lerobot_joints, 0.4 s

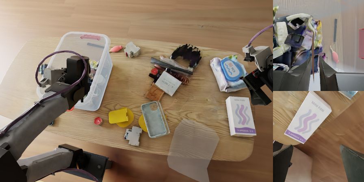R joints 0 108 104 -79 -9 -45, 356 -309 168, 13 15 -98, 71 -70 -1, 87. L joints -3 75 43 -14 -44 -89, 348 386 137, 54 67 -51, 73 -5 69, 13. Camera 59 0 721, 38 19 -91, 23 -97 -11
{"right_j1.pos": -0.1, "right_j2.pos": 107.7, "right_j3.pos": 104.5, "right_j4.pos": -79.1, "right_j5.pos": -8.5, "right_j6.pos": -44.6, "right_grip.pos": 100, "left_j1.pos": -2.8, "left_j2.pos": 74.6, "left_j3.pos": 43.3, "left_j4.pos": -14.4, "left_j5.pos": -44.1, "left_j6.pos": -88.5, "left_grip.pos": 15}

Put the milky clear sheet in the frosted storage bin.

{"right_j1.pos": -0.1, "right_j2.pos": 107.7, "right_j3.pos": 104.5, "right_j4.pos": -79.1, "right_j5.pos": -8.5, "right_j6.pos": -44.6, "right_grip.pos": 100, "left_j1.pos": -2.5, "left_j2.pos": 75.8, "left_j3.pos": 42.2, "left_j4.pos": -14.6, "left_j5.pos": -43.4, "left_j6.pos": -88.6, "left_grip.pos": 55}
